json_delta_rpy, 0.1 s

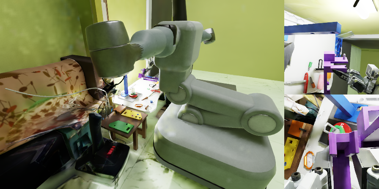R 312 -191 188, 36 66 -66, 41 -75 -53, 22. L 365 68 329, 51 -72 -47, 10 -49 87, 101. Camera -223 800 567, 44 -77 -46, -87 -49 -1

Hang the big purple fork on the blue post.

{"right": {"position": {"x": 4.2, "y": 9.7, "z": 3.5}, "rotation": {"roll": 0.6, "pitch": 1.1, "yaw": -2.6}, "grip": 0.00}}
